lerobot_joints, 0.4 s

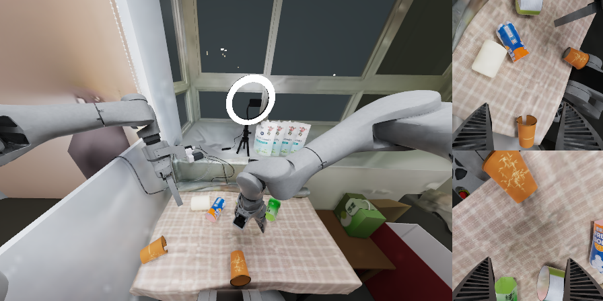R joints 53 -33 -124 -141 -4 -53 64, 372 -90 115, 22 -11 -97, 56 83 3, 119. L joints -46 62 96 -108 -34 74 -78, 420 220 222, -21 -26 -94, -83 -46 31, 119. Base. Camera 37 24 668, 86 -2 -50, -1 -100 2
{"right_j1.pos": 53.2, "right_j2.pos": -33.2, "right_j3.pos": -124.2, "right_j4.pos": -141.0, "right_j5.pos": -3.8, "right_j6.pos": -53.1, "right_j7.pos": 64.2, "right_grip.pos": 99, "left_j1.pos": -46.4, "left_j2.pos": 62.1, "left_j3.pos": 95.9, "left_j4.pos": -107.6, "left_j5.pos": -33.5, "left_j6.pos": 74.3, "left_j7.pos": -78.1, "left_grip.pos": 99, "forward.pos": 0.0, "left.pos": 0.0, "turn_left.pos": 0.0}

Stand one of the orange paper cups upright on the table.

{"right_j1.pos": 56.1, "right_j2.pos": -21.8, "right_j3.pos": -135.1, "right_j4.pos": -154.1, "right_j5.pos": -17.2, "right_j6.pos": -44.4, "right_j7.pos": 58.2, "right_grip.pos": 99, "left_j1.pos": -46.4, "left_j2.pos": 62.1, "left_j3.pos": 95.9, "left_j4.pos": -107.6, "left_j5.pos": -33.5, "left_j6.pos": 74.3, "left_j7.pos": -78.1, "left_grip.pos": 99, "forward.pos": -0.2, "left.pos": 0.0, "turn_left.pos": 0.0}
